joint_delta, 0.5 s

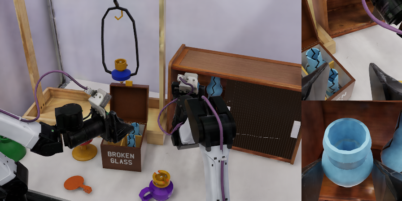R joints 29 116 58 78 26 -10, 510 -111 227, 96 4 29, 4 -100 0, 59. L joints -58 63 24 39 -26 -5, 250 44 222, 85 -53 -1, -52 -85 10, 49. Camera -545 -301 884, 79 26 -55, 31 -95 0

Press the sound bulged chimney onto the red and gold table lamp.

R543437418538529481485 L496500499480491498499
